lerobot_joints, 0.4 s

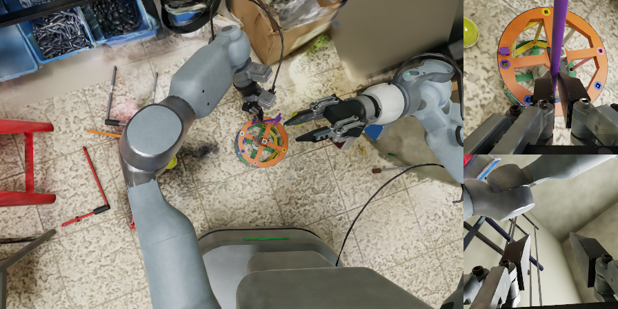R joints -11 42 -26 101 -85 36 55, 354 51 673, -29 94 16, -73 -33 60, 39. L joints -12 -73 80 -47 -41 -10 79, 449 22 241, -48 -41 -77, -81 54 23, 7. Camera 293 200 1105, 5 -9 -100, -1 -100 9
{"right_j1.pos": -10.6, "right_j2.pos": 41.5, "right_j3.pos": -26.1, "right_j4.pos": 101.2, "right_j5.pos": -85.2, "right_j6.pos": 35.7, "right_j7.pos": 55.4, "right_grip.pos": 39, "left_j1.pos": -12.5, "left_j2.pos": -72.9, "left_j3.pos": 79.7, "left_j4.pos": -47.4, "left_j5.pos": -40.5, "left_j6.pos": -9.8, "left_j7.pos": 79.2, "left_grip.pos": 7}

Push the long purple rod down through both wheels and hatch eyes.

{"right_j1.pos": -4.0, "right_j2.pos": 50.0, "right_j3.pos": -32.3, "right_j4.pos": 92.6, "right_j5.pos": -102.5, "right_j6.pos": 21.5, "right_j7.pos": 74.3, "right_grip.pos": 40, "left_j1.pos": -12.5, "left_j2.pos": -72.9, "left_j3.pos": 79.7, "left_j4.pos": -47.4, "left_j5.pos": -40.5, "left_j6.pos": -9.9, "left_j7.pos": 79.2, "left_grip.pos": 0}
